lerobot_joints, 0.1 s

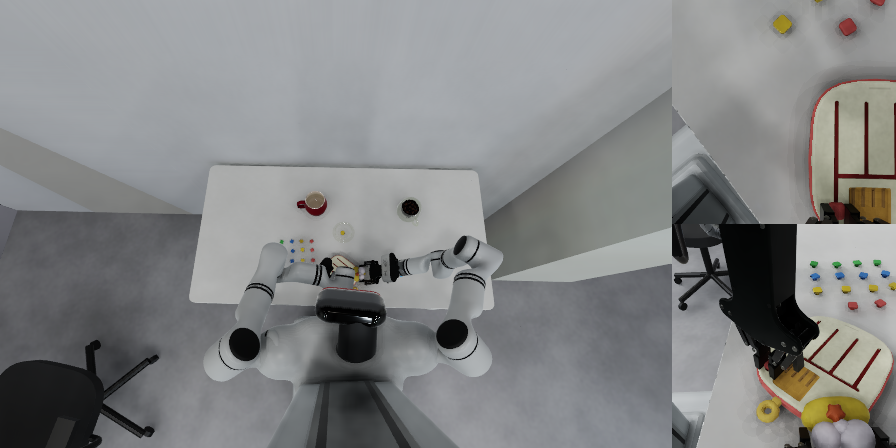R joints 56 89 -32 67 58 39 -172, 235 -86 26, 3 70 -71, 100 -4 0, 53. L joints -68 -122 157 80 128 74 30, 177 -5 32, 0 -3 -100, 75 -66 2, 13. Camera 46 22 1264, 30 -1 -95, -3 -100 0
{"right_j1.pos": 56.4, "right_j2.pos": 88.8, "right_j3.pos": -32.2, "right_j4.pos": 66.7, "right_j5.pos": 57.9, "right_j6.pos": 39.2, "right_j7.pos": -172.3, "right_grip.pos": 85, "left_j1.pos": -67.9, "left_j2.pos": -121.6, "left_j3.pos": 157.1, "left_j4.pos": 79.9, "left_j5.pos": 127.7, "left_j6.pos": 73.9, "left_j7.pos": 29.7, "left_grip.pos": 20}

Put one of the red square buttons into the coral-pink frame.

{"right_j1.pos": 56.4, "right_j2.pos": 88.8, "right_j3.pos": -32.2, "right_j4.pos": 66.7, "right_j5.pos": 58.0, "right_j6.pos": 39.2, "right_j7.pos": -172.3, "right_grip.pos": 75, "left_j1.pos": -67.0, "left_j2.pos": -119.6, "left_j3.pos": 157.2, "left_j4.pos": 80.7, "left_j5.pos": 127.3, "left_j6.pos": 73.3, "left_j7.pos": 31.2, "left_grip.pos": 0}
